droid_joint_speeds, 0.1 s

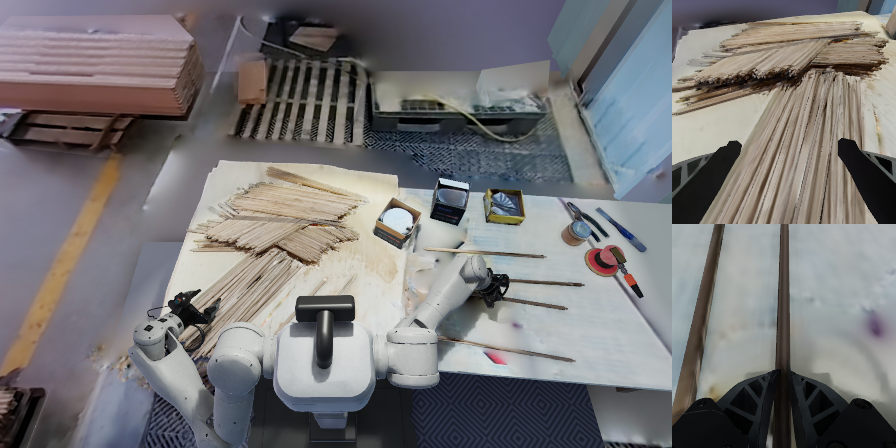R joints -71 -83 132 -76 36 29 -69, 305 -625 10, -11 -66 -74, -99 16 0, 11. L joints 123 -79 -151 -120 1 29 -82, 257 400 157, 74 -32 -58, -39 -92 2, 82. Camera -192 -32 1361, 51 1 -86, 0 -100 -1

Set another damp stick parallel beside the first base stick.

[0.02, 0.00, 0.01, 0.00, 0.00, 0.01, -0.01, 0.49, 0.00, 0.00, 0.00, 0.00, 0.00, 0.00, 0.00, 0.00]
